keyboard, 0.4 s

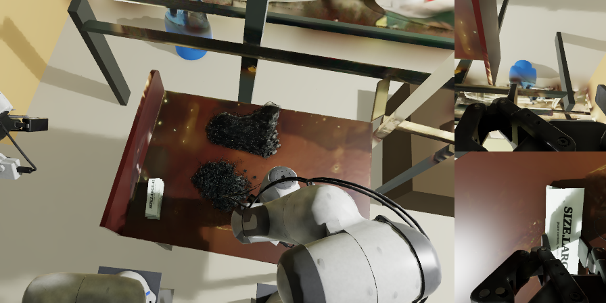R 137 1144 209, -4 99 -10, -80 3 59, 36. L -460 738 361, 6 88 48, -99 1 10, 88. Camera 1163, 1 93 36, 100 -2 0

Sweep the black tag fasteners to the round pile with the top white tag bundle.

R> a10 f6 w8 x36
